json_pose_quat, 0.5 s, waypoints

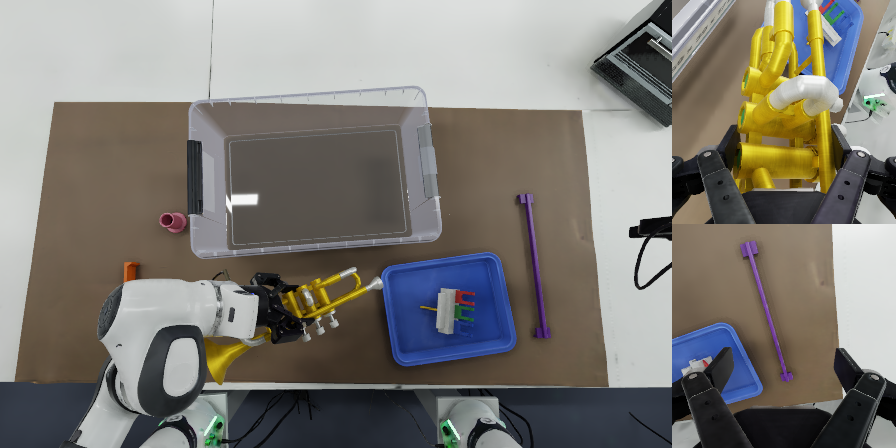R 518 -604 303, 0 0 -100, -19 -98 0, 89. L 377 65 215, -6 -66 -75, -76 -45 46, 77. Camera 460 4 891, 13 -1 -99, 1 -100 1
{"right": {"position": [0.518, -0.604, 0.303], "rotation": [0.002, -0.996, 0.095, -0.001], "gripper": 0.089}, "left": {"position": [0.377, 0.065, 0.215], "rotation": [0.333, 0.843, -0.403, 0.124], "gripper": 0.077}}

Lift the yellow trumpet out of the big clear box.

{"right": {"rotation": [0.002, -0.996, 0.094, -0.002]}, "left": {"position": [0.346, 0.047, 0.129], "rotation": [0.346, 0.849, -0.366, 0.159], "gripper": 0.036}}
